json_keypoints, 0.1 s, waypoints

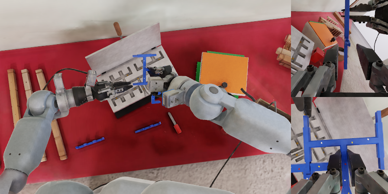R 443 108 319, 43 61 -67, 78 12 61, 10. L 382 169 298, 39 -92 -8, -55 -30 78, 27. Camera 122 68 1431, 20 3 -98, 16 -99 0
{"right": {"points": [391.2, 34.5, 398.9, 431.0, 105.8, 309.8, 454.4, 109.3, 328.0]}, "left": {"points": [335.1, 279.0, 307.8, 369.0, 161.8, 316.2, 395.0, 176.2, 279.4]}}

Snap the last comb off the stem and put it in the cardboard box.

{"right": {"points": [390.7, 34.4, 398.5, 434.3, 106.4, 312.4, 450.0, 108.7, 324.6]}, "left": {"points": [347.0, 255.2, 304.0, 378.6, 137.5, 314.3, 405.5, 151.1, 277.3]}}
